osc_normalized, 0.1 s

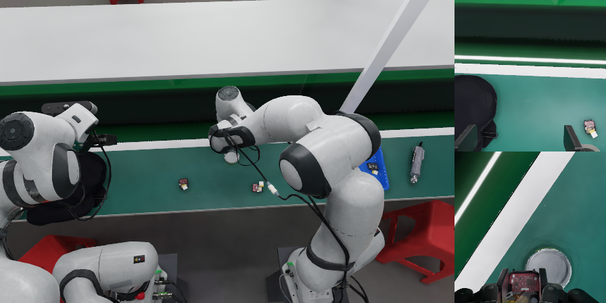R 508 -48 77, 5 -4 -100, -82 -57 -2, 36. L 347 371 386, 46 2 -89, 4 -100 0, 90. Camera -99 6 1113, 48 -3 -88, -6 -100 1

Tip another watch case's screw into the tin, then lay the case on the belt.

[0.074, -0.038, 0.001, -0.066, -0.051, 0.056, 0.55, 0.000, 0.000, 0.000, 0.000, 0.000, 0.000, -1.00]
